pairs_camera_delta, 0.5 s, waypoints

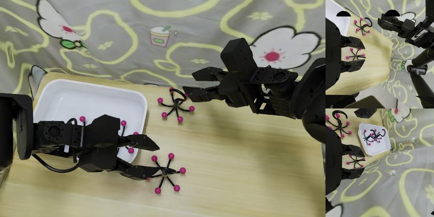R 81 -68 639, -61 -12 79, 56 -76 32, 44. L -24 122 569, 73 25 64, 2 92 -39, 43. Camera 772, 0 -37 -93

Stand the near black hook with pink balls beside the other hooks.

R: position x=+125 y=-8 z=-21 rotation rx=-5.2 ry=+11.8 rz=+10.8 grip=+3 | L: position x=-46 y=-33 z=+8 rotation rx=-0.4 ry=-15.2 rz=-21.1 grip=+7
